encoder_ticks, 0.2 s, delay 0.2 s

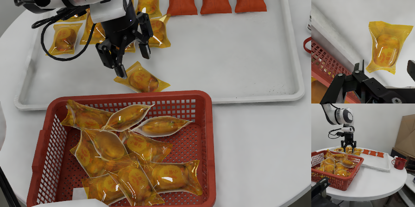R joints 27 52 -21 -95 11 134 125, 624 74 78, -13 -16 -98, 86 -50 -4, 73. Camera -97 -209 855, 61 21 -76, 19 -97 -12
2361,2636,1812,969,2171,3568,3470,73

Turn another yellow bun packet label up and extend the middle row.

2357,2735,1807,1030,2186,3601,3507,69
